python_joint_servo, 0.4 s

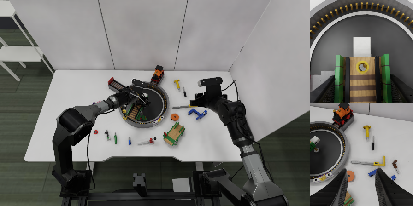R joints 11 62 -63 1 50 0, 300 -241 317, 70 18 -69, 23 -97 -2, 33. L joints -39 115 -82 18 34 -28, 405 27 98, 44 -18 -88, -39 -92 0, 60. Camera -106 -36 939, 51 -2 -86, 1 -100 3
right.servo_j([0.200, 1.088, -1.093, 0.012, 0.880, -0.007])
right.gripper.move(0.033)
left.servo_j([-0.678, 2.005, -1.430, 0.306, 0.586, -0.480])
left.gripper.move(0.060)

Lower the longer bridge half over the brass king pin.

right.gripper.move(0.034)
left.servo_j([-0.688, 2.026, -1.415, 0.356, 0.531, -0.525])
left.gripper.move(0.019)
